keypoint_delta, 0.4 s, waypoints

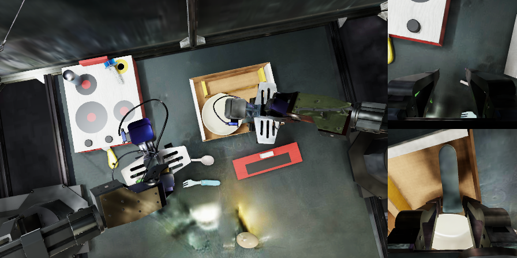R 160 727 86, -22 97 2, -5 1 -100, 28. L -88 673 -10, -12 94 32, 93 0 37, 36. Camera 767, 0 100 7, 100 0 0

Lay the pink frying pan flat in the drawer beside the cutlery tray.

R500510502499500472501500528 L499500501497500497505500501
